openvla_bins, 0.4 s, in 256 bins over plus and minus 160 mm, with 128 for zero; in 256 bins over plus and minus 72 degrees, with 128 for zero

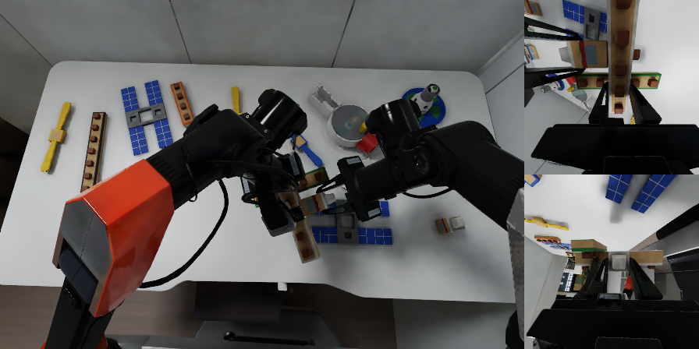R 117 48 551, -60 34 73, 31 93 -18, 31. L 45 24 573, 40 32 86, -89 35 28, 31. Camera 690, 0 -32 -95

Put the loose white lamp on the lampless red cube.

131 125 126 129 129 128 0 127 128 129 128 128 128 0
